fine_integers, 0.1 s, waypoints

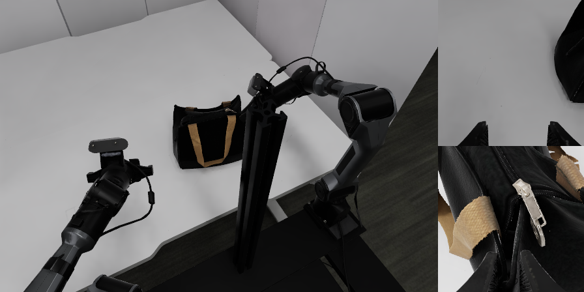R 324 -203 181, 35 65 -68, 79 -60 -16, 14. L 247 182 262, 73 -26 -63, -33 -94 0, 35. Camera -274 186 937, 55 -28 -79, -45 -89 0
32445,-20304,18149,-22810,-10345,-8699,1416,24740,18206,26225,26766,-4589,12721,3545

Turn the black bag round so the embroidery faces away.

33100,-20311,19024,-21287,-12103,-8270,0,24740,18233,26260,26803,-4588,12797,3606
